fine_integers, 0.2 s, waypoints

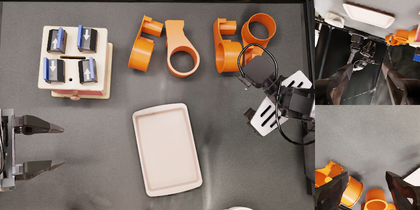R 120 -239 103, 20 16 -97, -71 70 -3, 62. L 22 187 192, 10 -95 -29, 95 18 -27, 57. Camera 0 3 833, 16 -2 -99, 0 -100 2
11959,-23949,10316,-11215,26658,1034,6230,2158,18653,19216,11476,17005,-11667,5735

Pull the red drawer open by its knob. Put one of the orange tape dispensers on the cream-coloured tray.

16313,-24536,11933,-5698,28469,1733,6230,4243,18507,17708,10090,20799,-10707,5042
